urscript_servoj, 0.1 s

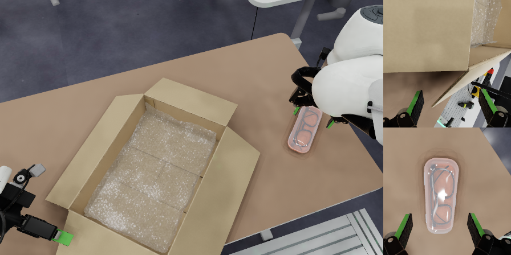R joints -2 -10 -3 -142 0 130 41, 450 -437 72, 0 0 -100, -70 -71 0, 84. L joints -26 -5 22 -143 -39 105 55, 331 237 69, -43 -60 -68, -39 -55 74, 85. Camera 149 -4 763, 47 -14 -87, -29 -96 0
servoj([-0.0332, -0.1736, -0.0465, -2.4721, -0.0075, 2.2726, 0.7160]) # right
rq_move(2) # right
servoj([-0.4585, -0.0939, 0.3865, -2.4891, -0.6725, 1.8293, 0.9570]) # left
rq_move(0) # left

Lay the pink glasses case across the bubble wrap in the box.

servoj([-0.0355, -0.0994, -0.0494, -2.4991, -0.0025, 2.3751, 0.7077]) # right
